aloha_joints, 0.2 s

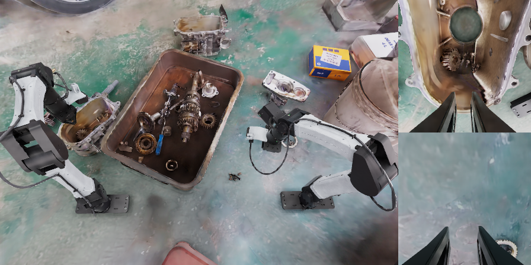R joints 34 82 52 -52 0 -44, 215 -255 76, 11 7 -99, 97 -21 10, 31. L joints 21 99 93 -84 0 57, 288 513 179, -1 0 -100, -58 -81 1, 18. Camera -170 23 928, 47 0 -88, -2 -100 0
[0.373, 1.728, 1.623, -1.474, -0.001, 0.999, 0.19, 0.597, 1.438, 0.907, -0.908, 0.008, -0.767, 0.32]

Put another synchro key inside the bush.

[0.373, 1.728, 1.623, -1.474, -0.001, 0.999, 0.18, 0.802, 1.411, 0.869, -0.915, 0.006, -0.955, 0.32]
